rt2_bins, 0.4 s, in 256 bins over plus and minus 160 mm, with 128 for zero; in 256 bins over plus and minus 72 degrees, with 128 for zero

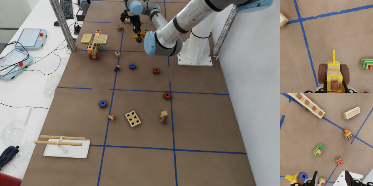R 425 -279 230, -41 18 -89, -84 -46 29, 65. L 440 -78 130, -25 -2 -97, -19 -98 7, 31. Camera 385 1124 1007, 2 -57 -82, -100 -4 0

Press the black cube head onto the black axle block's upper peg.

0 128 128 128 128 128 128 63 128 128 111 129 129 130 255
